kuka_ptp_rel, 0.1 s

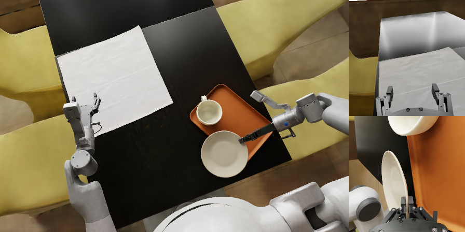R joints -10 96 -38 -100 92 34 49, 220 -288 89, 1 78 -63, 17 -62 -77, 4. L joints -1 12 4 -101 -11 26 -5, 568 204 162, 95 -17 -26, -18 -98 -2, 70. Camera 157 15 1009, 26 -10 -96, -37 -93 0

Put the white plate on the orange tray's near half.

R: PTP_REL {A1 -0.11, A2 -0.05, A3 -0.06, A4 2.49, A5 -0.82, A6 -0.23, A7 2.63}
R: GRIP(0.0)
